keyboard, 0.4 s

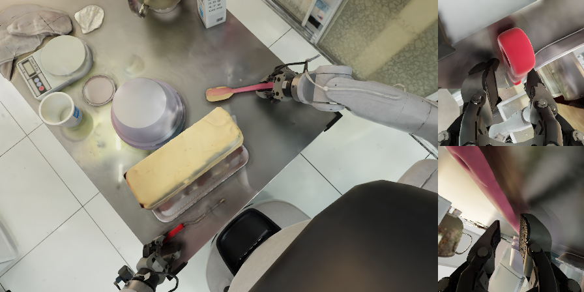R 136 774 361, -53 76 38, -4 42 -91, 22. L -140 770 -94, 26 73 63, -55 -43 72, 30. Camera 796, 0 98 21, 100 0 0

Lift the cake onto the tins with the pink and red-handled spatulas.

R> d7 r11 s4 z9 L> a4 r11 s8 z9
